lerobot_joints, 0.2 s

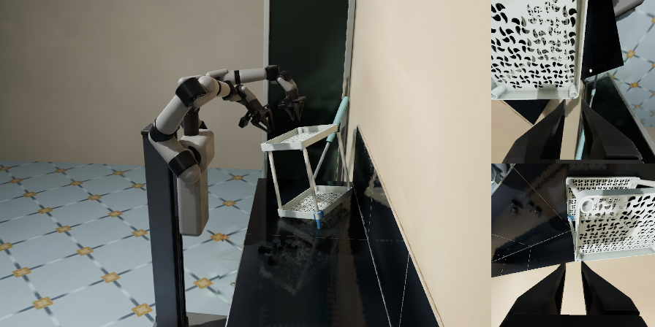R joints -136 33 -72 -125 8 25 -83, 330 93 385, 61 -19 -77, 42 90 11, 25. L joints -116 74 -91 -74 16 -33 -85, 420 395 357, 20 -1 -98, -89 41 -18, 25. Torso joints 578. Base. Camera 506 -1780 925, -14 93 -34, 99 15 0
{"right_j1.pos": -135.7, "right_j2.pos": 33.1, "right_j3.pos": -72.4, "right_j4.pos": -124.5, "right_j5.pos": 7.5, "right_j6.pos": 24.7, "right_j7.pos": -83.3, "right_grip.pos": 28, "left_j1.pos": -116.1, "left_j2.pos": 74.0, "left_j3.pos": -91.4, "left_j4.pos": -74.0, "left_j5.pos": 15.9, "left_j6.pos": -33.3, "left_j7.pos": -85.2, "left_grip.pos": 28, "t1.pos": 577.5, "forward.pos": 0.0, "left.pos": 0.0, "turn_left.pos": 0.0}

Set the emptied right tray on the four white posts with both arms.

{"right_j1.pos": -135.7, "right_j2.pos": 33.1, "right_j3.pos": -72.4, "right_j4.pos": -124.5, "right_j5.pos": 7.5, "right_j6.pos": 24.7, "right_j7.pos": -83.3, "right_grip.pos": 29, "left_j1.pos": -116.2, "left_j2.pos": 74.0, "left_j3.pos": -91.3, "left_j4.pos": -74.1, "left_j5.pos": 16.0, "left_j6.pos": -33.4, "left_j7.pos": -85.2, "left_grip.pos": 29, "t1.pos": 577.5, "forward.pos": 0.0, "left.pos": 0.0, "turn_left.pos": 0.0}
